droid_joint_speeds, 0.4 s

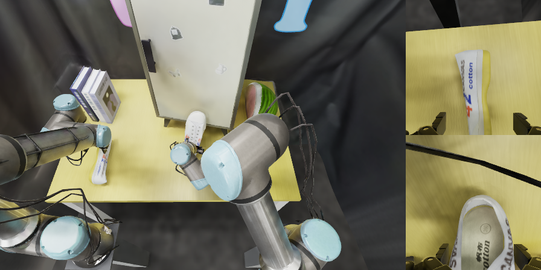R joints 130 -50 118 -182 -117 47, 457 27 68, 57 -10 -81, 20 98 3, 88. L joints 83 -83 132 -133 -90 -2, 392 469 134, -10 2 -99, 9 100 1, 87. Camera -97 -23 1053, 54 0 -84, 1 -100 1

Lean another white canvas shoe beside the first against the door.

[0.06, -0.18, 0.06, 0.14, -0.03, 0.07, 0.00, 0.00, 0.00, 0.00, 0.00, 0.00, 0.00, 0.00]
